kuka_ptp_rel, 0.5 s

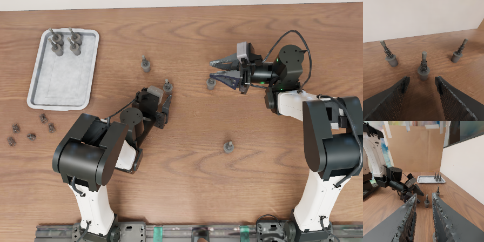R joints 6 119 59 63 -79 3, 409 -43 188, 9 100 0, 100 -9 1, 31. L joints -16 117 26 74 9 2, 399 111 49, 86 -40 -31, -42 -91 0, 45. Camera 24 24 895, 33 3 -94, -1 -100 -3

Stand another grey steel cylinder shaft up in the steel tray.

R: GRIP(31.0)
L: PTP_REL {A1 -1.09, A2 7.38, A3 6.36, A4 1.04, A5 -1.05, A6 -0.37}
L: GRIP(46.4)
